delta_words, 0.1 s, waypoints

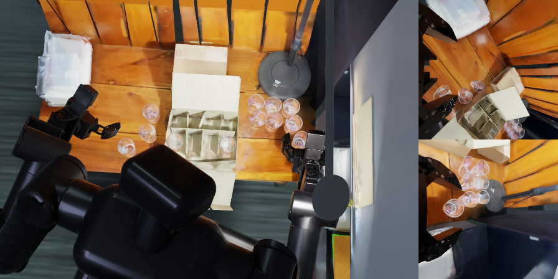R 285 1523 347, 10 70 70, 99 -1 -13, 65. L -299 1460 407, 36 82 44, 78 0 -63, 82. Camera 1620, 0 98 22, 100 0 0

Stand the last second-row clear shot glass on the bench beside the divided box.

R left 2 down 5 tipaway 0 close 1
